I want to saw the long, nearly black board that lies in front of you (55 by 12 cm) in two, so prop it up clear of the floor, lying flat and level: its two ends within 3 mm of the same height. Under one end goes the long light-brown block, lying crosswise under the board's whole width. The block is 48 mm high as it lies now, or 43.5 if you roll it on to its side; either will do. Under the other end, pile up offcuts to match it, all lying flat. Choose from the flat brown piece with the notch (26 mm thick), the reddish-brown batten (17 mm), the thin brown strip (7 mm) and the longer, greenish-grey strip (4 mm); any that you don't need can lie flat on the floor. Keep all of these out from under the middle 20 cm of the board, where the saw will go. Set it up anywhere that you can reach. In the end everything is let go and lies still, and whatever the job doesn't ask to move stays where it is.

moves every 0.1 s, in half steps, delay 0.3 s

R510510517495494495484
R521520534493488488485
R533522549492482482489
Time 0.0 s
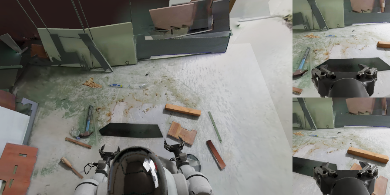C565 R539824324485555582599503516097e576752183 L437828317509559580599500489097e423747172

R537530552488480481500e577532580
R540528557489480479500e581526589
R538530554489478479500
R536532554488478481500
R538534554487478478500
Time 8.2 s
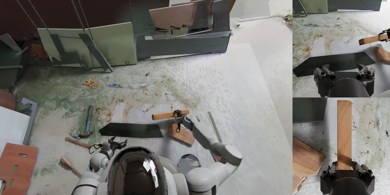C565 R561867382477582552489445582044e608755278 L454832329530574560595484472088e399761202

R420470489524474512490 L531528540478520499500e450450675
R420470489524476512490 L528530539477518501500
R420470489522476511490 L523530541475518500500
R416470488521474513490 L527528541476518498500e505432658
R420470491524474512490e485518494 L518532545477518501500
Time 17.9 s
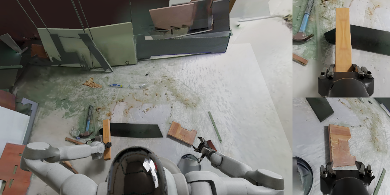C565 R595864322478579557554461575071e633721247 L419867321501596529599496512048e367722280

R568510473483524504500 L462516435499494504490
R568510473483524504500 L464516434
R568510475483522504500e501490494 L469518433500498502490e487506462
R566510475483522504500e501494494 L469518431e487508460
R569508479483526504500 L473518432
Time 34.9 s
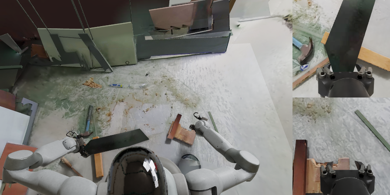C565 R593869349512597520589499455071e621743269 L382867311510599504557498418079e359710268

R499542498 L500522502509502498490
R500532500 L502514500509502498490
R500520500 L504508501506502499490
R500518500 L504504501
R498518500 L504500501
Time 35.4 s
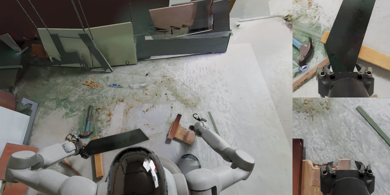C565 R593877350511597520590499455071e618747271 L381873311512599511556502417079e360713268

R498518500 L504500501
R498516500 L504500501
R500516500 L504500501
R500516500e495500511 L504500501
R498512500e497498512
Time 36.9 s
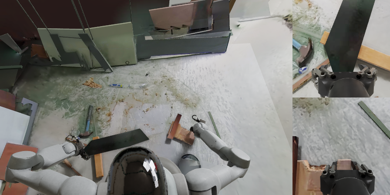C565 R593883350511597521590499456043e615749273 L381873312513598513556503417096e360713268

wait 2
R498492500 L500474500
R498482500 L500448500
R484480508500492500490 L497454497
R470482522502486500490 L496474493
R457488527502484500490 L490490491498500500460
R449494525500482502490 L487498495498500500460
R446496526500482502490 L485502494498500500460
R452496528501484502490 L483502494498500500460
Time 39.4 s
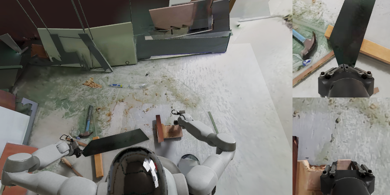C565 R560881365499597523599498510043e602748295 L374871310515598510556500417000e359711266

R483496510500492500490 L499508496
R486498505500494500490 L499508496
R487498509 L499508496
R481496512501494502490e488484524 L499508496
R479494509501494502490e489480528 L499510496
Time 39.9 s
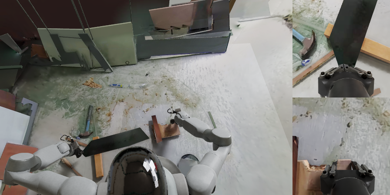C565 R555881368497597523598499518043e599747300 L373873310515598510557500417000e359713266

R487496509500494498490 L499510496
R486498505498494500490 L499510496
R488496505 L499506494
R494494507 L499504494
R497496503 L501504494
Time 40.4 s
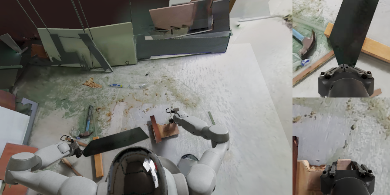C565 R552881369496597523597498523043e596745304 L373875310515598510557500418000e360714267

R497496503 L501504494
R497496503 L499504494
R497496503 L499504494
L501504494
L501504494
L501504494
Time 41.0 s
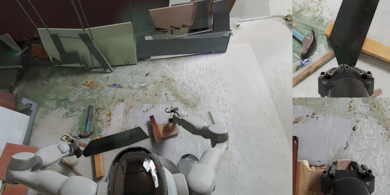C565 R551880370496597523597499524043e595745305 L373875310515598510557500418000e360714267

L501504494
L501504494
L501504494
L501504494
R479500495 L501504494
R458502488 L501504494
R440502484 L501504494
R437502481 L501504494
R438502483e478502515 L501504494
R438502483e475500519 L501504494
R440502484 L501504494
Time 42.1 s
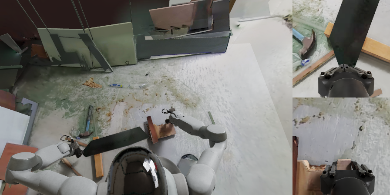C565 R543880368496597523597499523043e593746305 L373875310515598510557500418000e360714267

R443504482 L501504494
R441504480 L501504494
R443502482 L501504494
R462500489 L501504494
R469500493e482496514 L501504494
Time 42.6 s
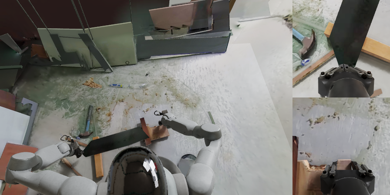C565 R529881364496597523597499523043e588747308 L373875310515598510557500418000e360714267

R473502492e482494516 L501504494
R471502493 L501502494
R476504490 L501502494
R483502494 L501504494
R487504493 L501504494
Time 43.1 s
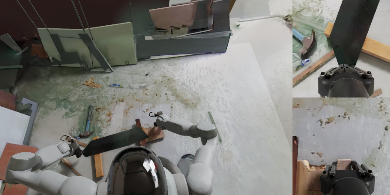C565 R520881362495597523597499523043e583748310 L373875310515598510557500418000e360714267

R487506495 L501504494
R485508494e483496510 L501504494
R492510498e485494513 L501504494
R500512502 L501504494
R504510499 L501504494
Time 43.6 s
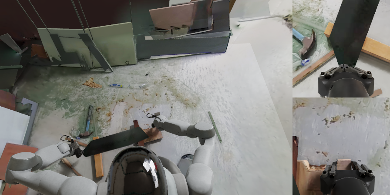C565 R516881360495597522597499524043e581749311 L373875310515598510557500418000e360714267

R502506499 L501504494
R500504498500500498525 L501502494
R500502500500500498525 L501502494
R502502500500500500522 L501504494
R506504499500500498507 L501504494
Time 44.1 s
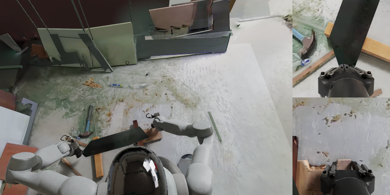C565 R515883360495597523597499524044e579748312 L373875310514598510557500418000e360714267

R506504499 L501504494
R506502499 L501504494
L501504494
L501504494
L501502494
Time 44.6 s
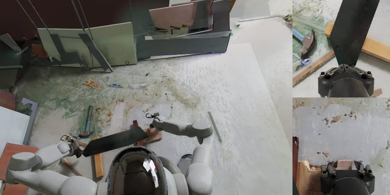C565 R515883361496597523597499524066e580748312 L373875310514598510557500418000e360714267

L501502494
L501504494
L501504494
L501504494
L501504494
L501504494
L501504494
L501504494
L501504494
L501502494
L501502494
R501474494 L501500494
R503446486 L501496494
R501430486 L501494494
R502430484 L501494494
R502432476501498502500 L501494494
R503434470503498503500 L501494494
R507438461505496503500 L499482494
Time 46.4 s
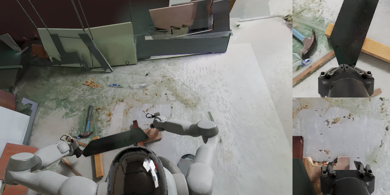C565 R516873358497597523597498524066e586744312 L373874310515598511557500418000e359713266

R508442459505496503500 L499472496
R509444455505496503500 L503454497501500496540
R507444454507496504500 L507440496503502495540
R509444453505496503500 L511434490506500491540
R509446453505494503500 L521434489510500484540
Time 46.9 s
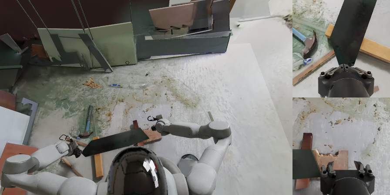C565 R518856348494596528596498526066e599736308 L373867310516598510556500417009e357709260

R511444455507496504500 L522436487512500482537
R510444451505496503500 L520436486512500482524
R509446455506496501500 L522438487513500480510
R508448459506496501500e536486463 L519440490512500482500
R504470474e523496473 L510466494506500491500
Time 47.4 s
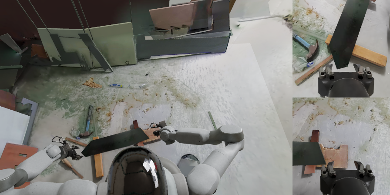C565 R521844337491594533595499530066e609730302 L376852307526595517556500417072e354701246

R502490492 L504488501
R501498504 L504498501
hold
hold
hold
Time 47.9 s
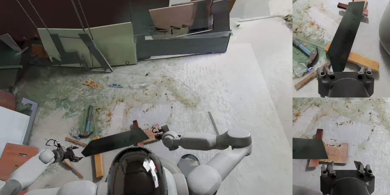C565 R522836331489593535595499532066e615728296 L380843306535591523556500417077e354698235

hold
hold
hold
hold
hold
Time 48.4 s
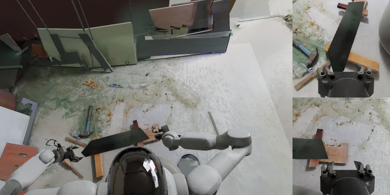C565 R522836331489593535595499532066e615728296 L380843306535591523556500417077e354698235

hold
hold
hold
hold
hold
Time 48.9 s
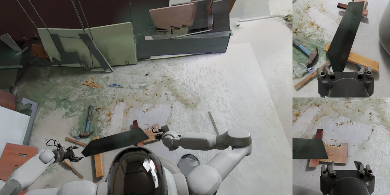C565 R522836331489593535595499532066e615728296 L380843306535591523556500417077e354698235

hold
hold
hold
hold
hold
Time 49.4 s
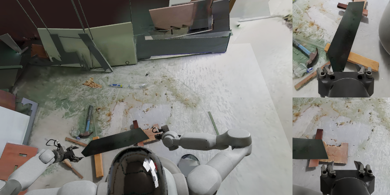C565 R522836331489593535595499532066e615728296 L380843306535591523556500417077e354698235

done
